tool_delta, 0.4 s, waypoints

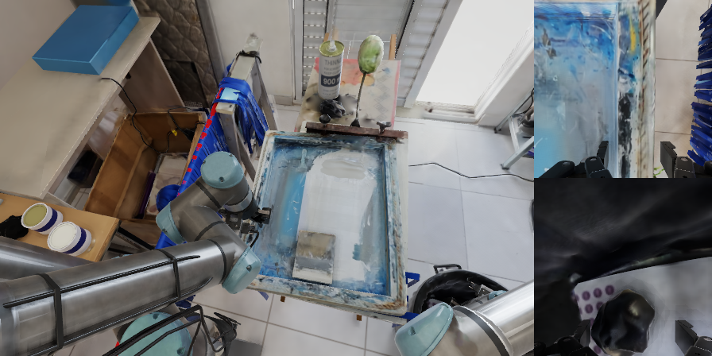R 568 1268 129, 0 100 0, 79 0 -61, 87. L -142 746 328, 1 100 7, -98 0 17, 57. Camera 775, -11 84 53, 99 13 0

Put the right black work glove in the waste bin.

R546489321495504461501 L500500500500500500499
